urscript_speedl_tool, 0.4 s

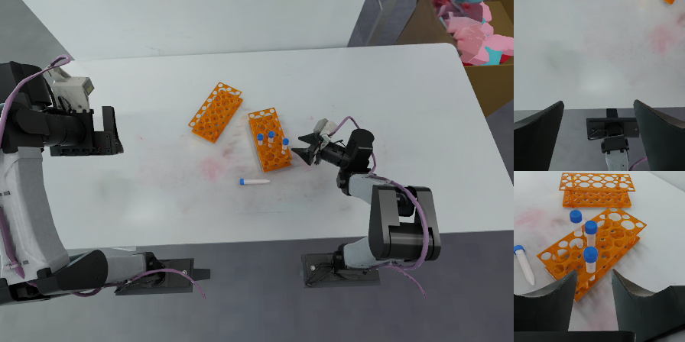R 117 733 377, -84 15 53, 53 -5 85, 42. L -376 538 272, -2 88 48, 100 2 2, 87. Camera 852, -2 93 36, 100 2 0

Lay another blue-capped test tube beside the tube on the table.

speedl(in_tool([-0.034, 0.003, 0.040, 0.06, -0.04, 0.06]), a=5) # right
rq_move(130) # right
speedl(in_tool([0.000, 0.000, 0.000, 0.00, 0.00, 0.00]), a=5) # left
rq_move(0) # left
